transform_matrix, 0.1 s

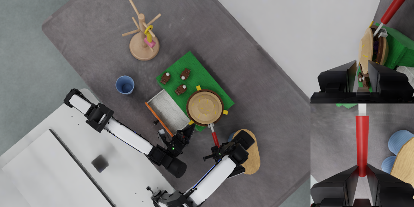R 332 -296 149, -2 -2 -100, 91 -41 -1, 16. L 308 -147 186, 97 13 -21, -17 -29 -94, 21. Camera 176 -70 1286, 7 9 -99, 75 -66 0
right matrix: 0.407 0.913 -0.024 0.332 0.913 -0.408 -0.019 -0.296 -0.027 -0.014 -1.000 0.149; gripper: 0.016
left matrix: 0.179 -0.171 0.969 0.308 -0.950 -0.285 0.126 -0.147 0.255 -0.943 -0.214 0.186; gripper: 0.021

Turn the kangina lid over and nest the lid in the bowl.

right matrix: 0.401 0.916 0.002 0.333 0.916 -0.401 0.031 -0.295 0.029 -0.011 -1.000 0.151; gripper: 0.000
left matrix: 0.180 -0.172 0.969 0.308 -0.951 -0.284 0.126 -0.147 0.253 -0.943 -0.214 0.186; gripper: 0.020
